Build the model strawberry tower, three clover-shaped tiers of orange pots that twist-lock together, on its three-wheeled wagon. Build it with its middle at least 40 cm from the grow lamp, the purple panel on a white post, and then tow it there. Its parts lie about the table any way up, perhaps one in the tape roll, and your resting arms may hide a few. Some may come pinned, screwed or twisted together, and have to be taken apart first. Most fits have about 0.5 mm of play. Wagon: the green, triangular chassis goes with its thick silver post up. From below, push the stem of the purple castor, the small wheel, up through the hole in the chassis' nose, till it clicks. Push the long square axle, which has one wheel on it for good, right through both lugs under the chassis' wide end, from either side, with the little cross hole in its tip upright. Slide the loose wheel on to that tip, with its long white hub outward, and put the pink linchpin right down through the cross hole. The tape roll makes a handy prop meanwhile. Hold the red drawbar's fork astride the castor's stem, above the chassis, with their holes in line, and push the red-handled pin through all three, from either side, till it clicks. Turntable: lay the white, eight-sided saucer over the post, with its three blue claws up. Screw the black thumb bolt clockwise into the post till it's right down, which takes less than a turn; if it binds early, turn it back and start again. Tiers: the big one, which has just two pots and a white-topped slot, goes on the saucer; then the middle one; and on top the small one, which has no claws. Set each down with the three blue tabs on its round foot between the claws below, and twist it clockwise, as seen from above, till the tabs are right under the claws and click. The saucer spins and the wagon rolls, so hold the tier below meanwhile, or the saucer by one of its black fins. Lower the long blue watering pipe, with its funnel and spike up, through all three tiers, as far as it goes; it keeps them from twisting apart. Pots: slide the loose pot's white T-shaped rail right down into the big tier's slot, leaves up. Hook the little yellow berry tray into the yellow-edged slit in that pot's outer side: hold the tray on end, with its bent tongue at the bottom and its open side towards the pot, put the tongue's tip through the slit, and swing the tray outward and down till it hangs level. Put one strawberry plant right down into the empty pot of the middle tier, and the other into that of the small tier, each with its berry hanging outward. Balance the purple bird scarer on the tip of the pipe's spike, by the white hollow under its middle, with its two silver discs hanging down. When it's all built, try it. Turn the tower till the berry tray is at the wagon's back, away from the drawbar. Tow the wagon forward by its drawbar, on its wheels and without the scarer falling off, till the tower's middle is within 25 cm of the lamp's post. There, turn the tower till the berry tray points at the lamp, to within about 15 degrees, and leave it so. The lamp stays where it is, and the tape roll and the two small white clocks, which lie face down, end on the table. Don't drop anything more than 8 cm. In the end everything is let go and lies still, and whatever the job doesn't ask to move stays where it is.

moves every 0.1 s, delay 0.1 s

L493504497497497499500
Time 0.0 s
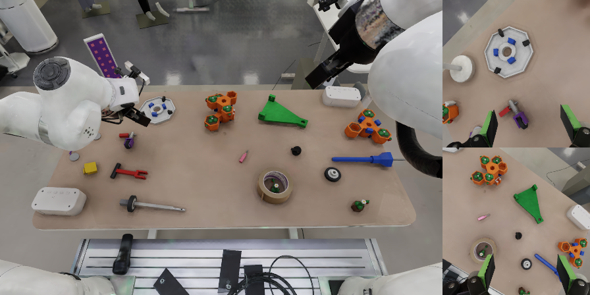C555 R554581356495588548582476551086e604552218 L428640385508587549583521449087e394543249

L486509495495493498500
L479513493491488497460
L477515491488484497460
L476517491484481496461
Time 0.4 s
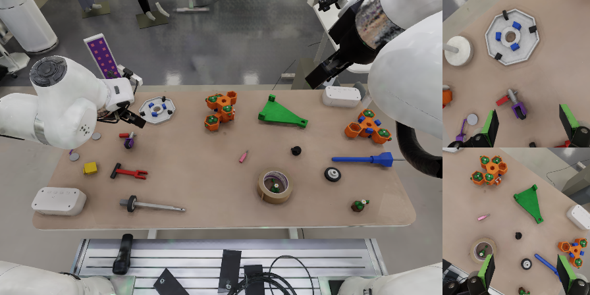C555 R554581356495588548582476551086e604552218 L420646381504592539591512461075e394543251

L477517493484479496470
L481519494485480496479
L483520495486482496489
L488521497489486496500
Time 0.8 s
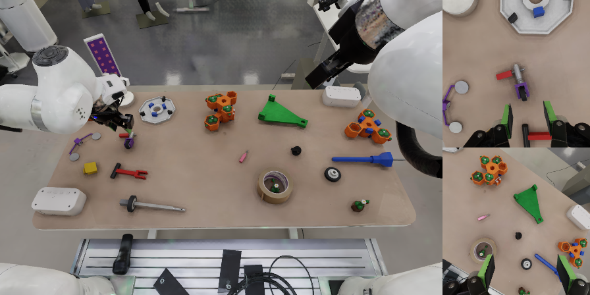C555 R554581356495588548582476551086e604552218 L411654378501598518599501489044e395543259

L491521500491489497500
L498519501496494499500
L501517502498498499500
L501508502
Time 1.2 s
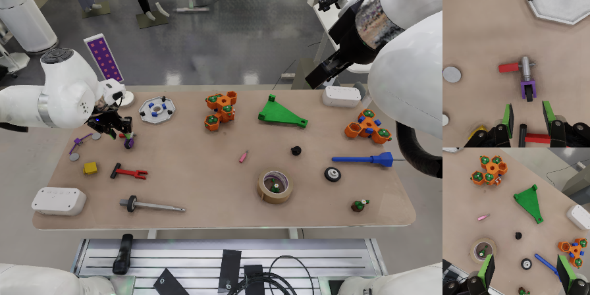C555 R554581356495588548582476551086e604552218 L408662378502599510600498499045e396543266

L501503501
L500498501
hold
hold
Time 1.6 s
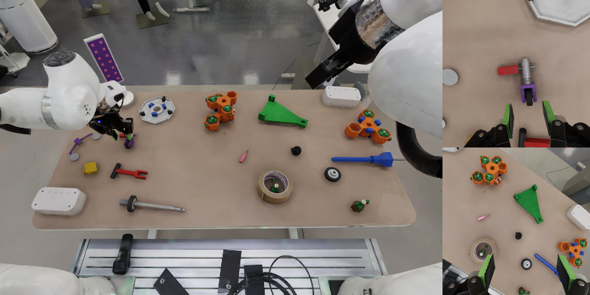C555 R554581356495588548582476551086e604552218 L408663378502599510600498499045e396543268

hold
L502507501499500501500
L503514502498500501500
L503512503
L502509505
L500508503499500500500
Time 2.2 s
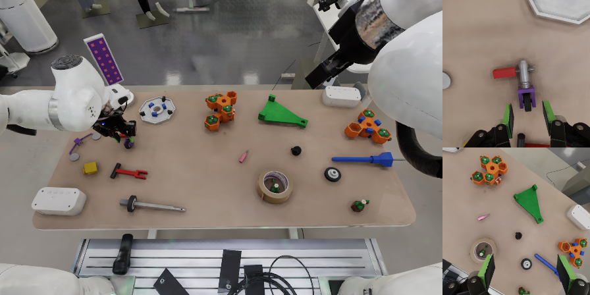C555 R554581356495588548582476551086e604552218 L409667379502600508600498499045e397544272

L501511502
L501510503
L501504503
L501505501
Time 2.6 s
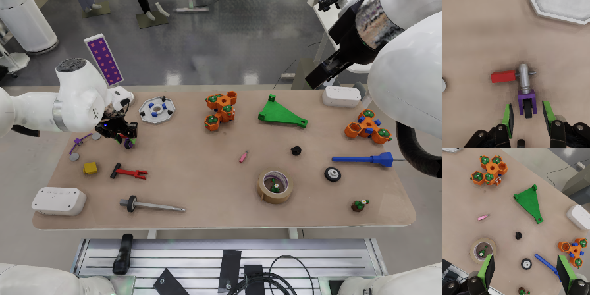C555 R554581356495588548582476551086e604552218 L409671379502600507600498499045e397544274

L501507501
L501509501
L501507502
L501504502
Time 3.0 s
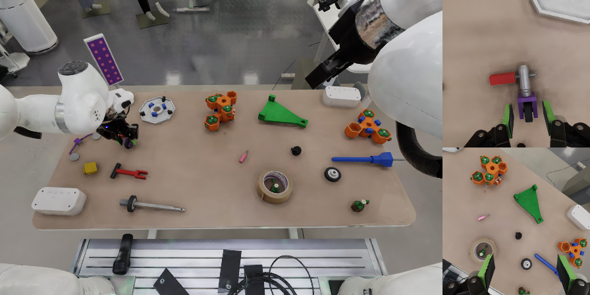C555 R554581356495588548582476551086e604552218 L410673379502600507600498499045e397545276

L501502501
hold
hold
L501500501500500501460
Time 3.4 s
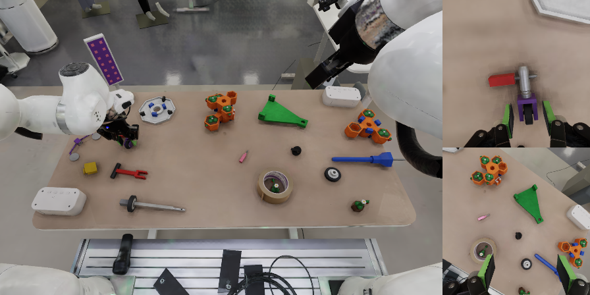C555 R554581356495588548582476551086e604552218 L410673380502600507600498499045e397545276

L501500501500500501460
L500500501500500500460
L499501501500500500467
L499501500500500500475
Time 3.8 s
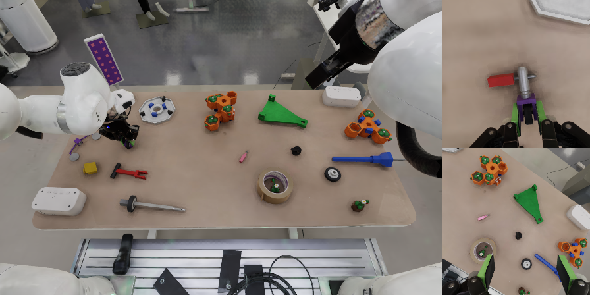C555 R554581356495588548582476551086e604552218 L410673380501600507600499499025e397545276

L500501500500500500475
L500501500500500500475
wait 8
R494509503498500503500 L500485500
R487517505495500505500 L500470500
R478529510490500510460 L514456496502507498490
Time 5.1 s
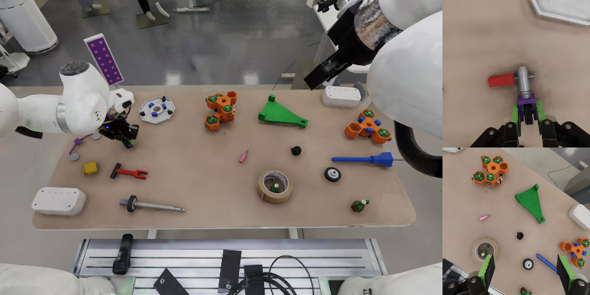C555 R551584357493589545583481552086e604551221 L410669380501600507600499499025e397544273

R474532512487501513460 L529456491504513495490
R473534513484501517460 L545472487505517492490
R472533512483501518460 L547482487506519491490
R473531511482500519471 L548489488508521491490
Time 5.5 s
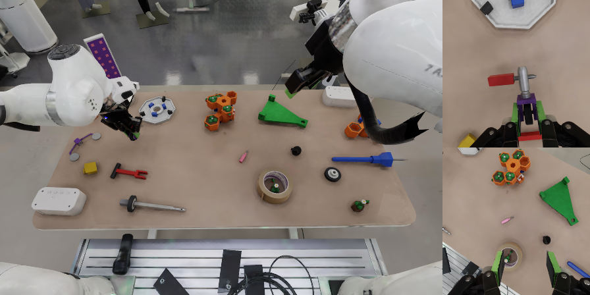C555 R541599361473593526585511551052e604547234 L425657376512599512596491475025e396543263

R473530511482500519481 L548489488509522491490
R474530511482501520491 L547489488509522491490
R474530511482501520500 L546489489510522491490
R473530511482500520500 L546489489511522491490
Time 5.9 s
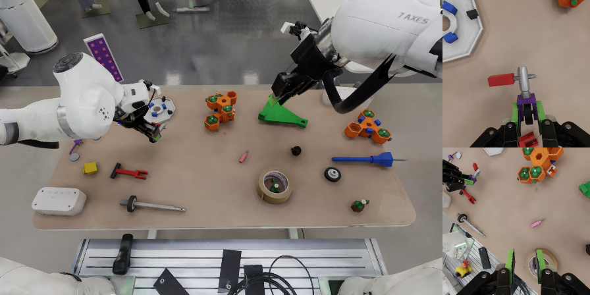C555 R530612366447585503578547541033e602544251 L444653371528594518581486444025e395542258

R472530511482500519500 L546489488512522491490
R472530510484501517500 L547488488512521492490
R472529508486501516500 L547489489512520492490
R473524503489500513500 L549489488512519493490
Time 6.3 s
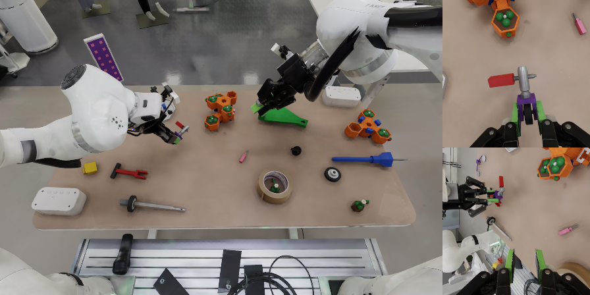C555 R519625369428568486563573526033e597545267 L464650366544587521558491419025e393542257

R476521502491500510500 L549488488512519493490
R480514500495500505500 L549489489511517494490
R483510498498500503500 L549488490511515494490
R490504499 L543490492509511495490
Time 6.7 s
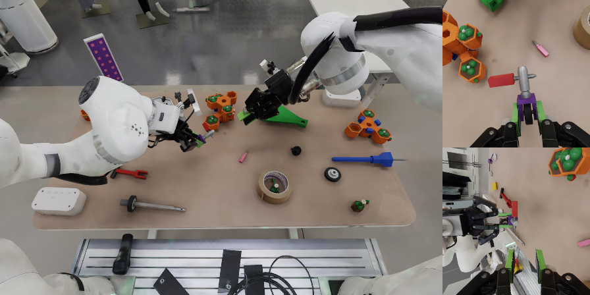C555 R511633369422559480556581519033e593547276 L483646361556580522535501406025e394542259

R496502500 L538490492506508496490
L527491495504505497490
L523492496503504498490
L512495497502502499490
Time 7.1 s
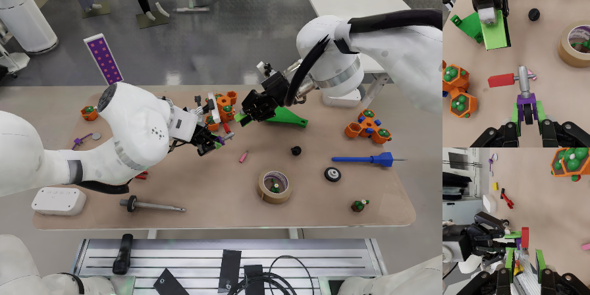C555 R510633369421559480556581519033e593547276 L495644357561576522527507404025e397543262

L505496499
L500496501
L501496500
L501496499
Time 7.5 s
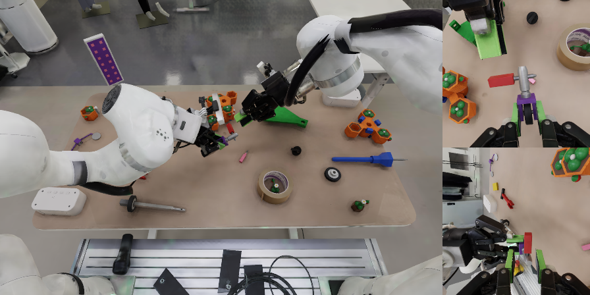C555 R510633369421559480555581519033e593547276 L496644357561576523527507404025e398543262

L501496499
L501497499
hold
hold
hold
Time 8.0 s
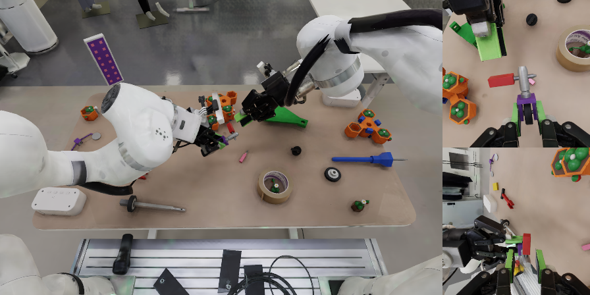C555 R510633369421558480555581519033e593547277 L496643357561576522527507404025e397543262

R496503501498500498500
R492507502497500496500
R490509501498499496500
R491507500
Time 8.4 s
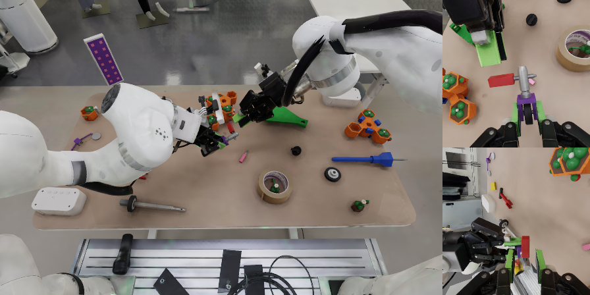C555 R507635369423560478558580517033e592548278 L497643357561576522527507404025e397543262

R494505499
R495504500
R494505499
R494505499
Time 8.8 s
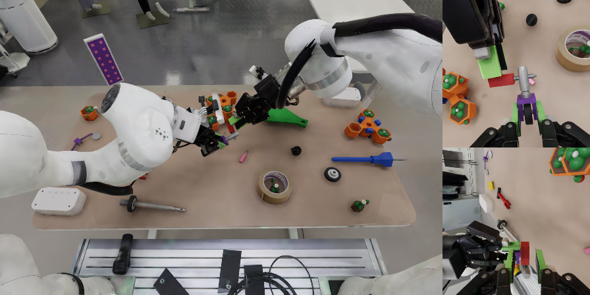C555 R505637369424561478558580517033e590549279 L497643357561576522527507404025e397543262

R493505498
R495503499
R497502500
hold
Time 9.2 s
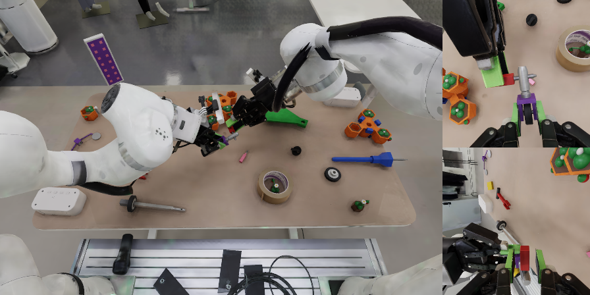C555 R504638368424561478558579517033e590549280 L497643357561576522527507404025e397543262

hold
hold
R500500501500501500467
R500500500500500500467
R500500500499500499471
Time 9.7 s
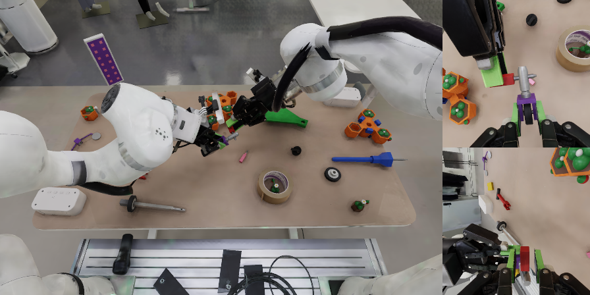C555 R504638369423561479558580517019e590549280 L497643357561576522527507404025e397543262

R500500500499500499481
R500500500500500500487
R500500500500500500488
R500500500500500500488
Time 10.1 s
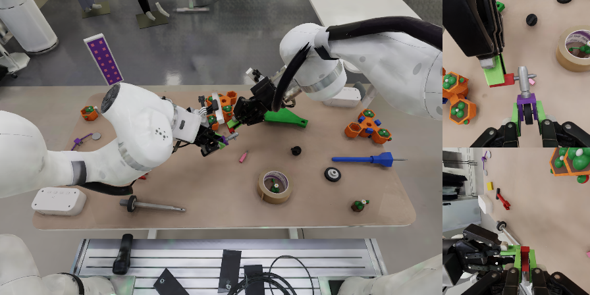C555 R504638369424561478558579517012e590549280 L496643357561576522527507404025e397543262

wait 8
R499500503
R498500506
R497500511
R496500515
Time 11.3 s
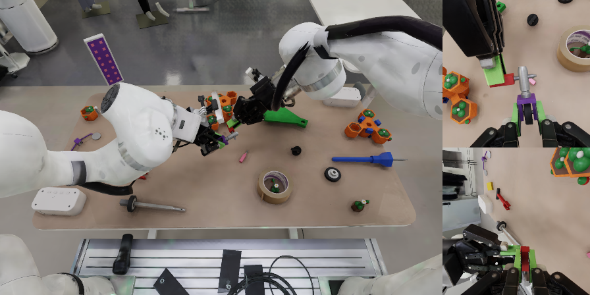C555 R503638369424561477559579517012e589549281 L496643358561576523527507404025e397543262

R497500514 L502500497
R498500515 L504500495
R498500516 L504500493
R497500518 L505501492
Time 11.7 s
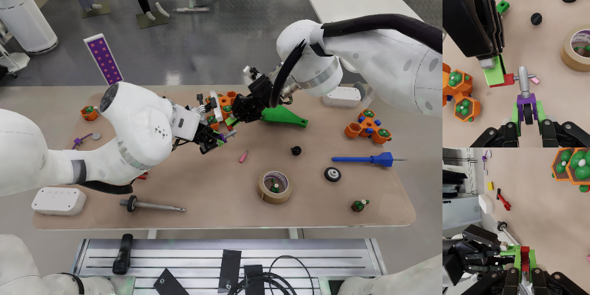C555 R502638371424561476558580517012e588550284 L495643360561576525529508405025e397543262

R497501517 L505501490
R498500518502503500490 L506502489499503500490
R497500519502503500490 L507501488499503500490
R497500521502503500490 L507501488499503500490
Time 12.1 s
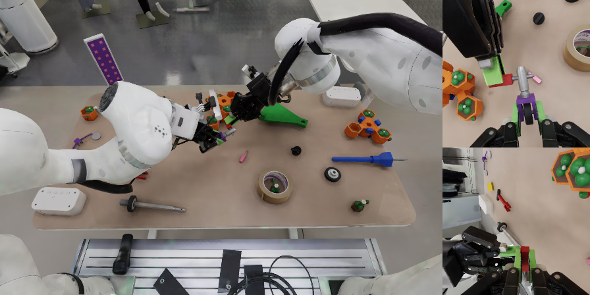C555 R501638373425561475558579517012e587551285 L495643361560576525529508405025e398543263

R497500521502503500490 L507502487498503499490
R498499519502504500490 L508502486498504499490
R499499518502504500490 L509502484498504500490
R500500517502504500490 L509502484498504500490
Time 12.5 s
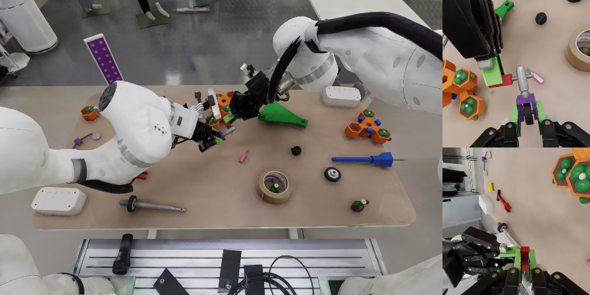C555 R501639374425561474558580517012e587552287 L494643362561575526530509405025e398543263

R499500517503504500490 L509502484498504500490
R499500517503504500490 L508502484498504500490
R499500517503504500490 L508502484498504500490
R499499517503504500490 L508502484498504500490
R499499517503504500490 L508502484498504500490
R499500517503504500490 L508502484498504500490
R499500517502504501490 L508502484498504500490
R499500517502504501490 L508502484498504500490
R499499516502504501490 L508502484498503500490
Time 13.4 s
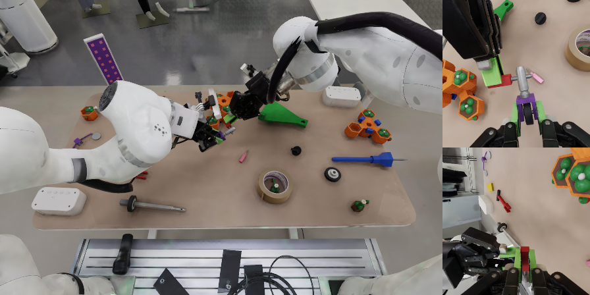C555 R501639374425560474558580516012e587552287 L495643361560575525529508405025e398543263

R499499516503504500490 L508502484498503500490
R499499516503504500490 L508502484498504500490
R499499516503504500490 L508502485498504500490
R499500503 L500500497
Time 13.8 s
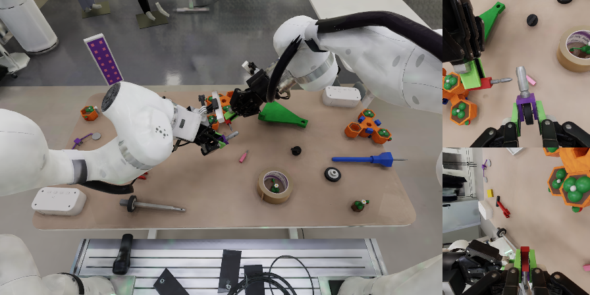C555 R501638379424561479559579517012e587552287 L498643356562576521526506404025e397543262

R500501498 L495500505
hold
hold
hold
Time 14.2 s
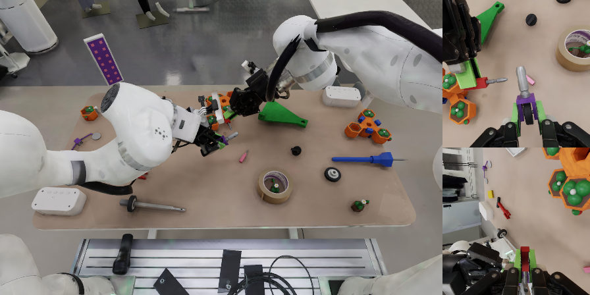C555 R501638378424561478559579516012e586552288 L496643357561576522526507404025e397543261

hold
L492504497499497502490
L484508494497494504490
L473513490493488508490
L469514488491485510490
L467516488489482513490
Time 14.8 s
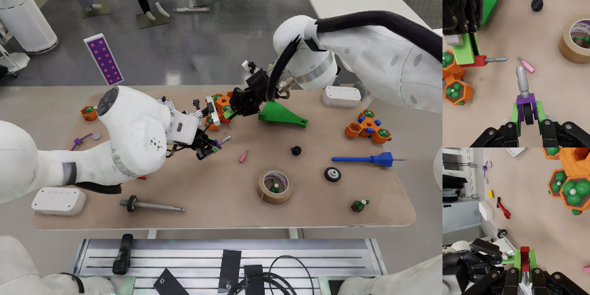C555 R501639378424561478559579516012e586552288 L488648354550583523540501408025e396543257

L467515487488480513490
R497502507500500499490 L468516488488479515490
R494504514500500497490 L469516488488479514490
R498513495501502491490 L472518490489481513490
